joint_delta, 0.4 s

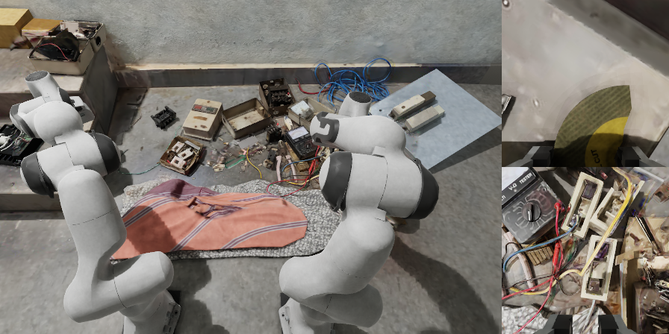R joints -21 11 8 -124 -2 135 43, 541 -387 208, 0 0 -100, -18 -98 0, 17. L joints 24 46 13 -74 -9 119 46, 623 667 175, -2 2 -100, 59 -81 -2, 46. Camera -179 -43 1141, 56 -1 -83, 2 -100 3

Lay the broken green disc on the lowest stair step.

R500500500500500500500501 L516526491540493486519497
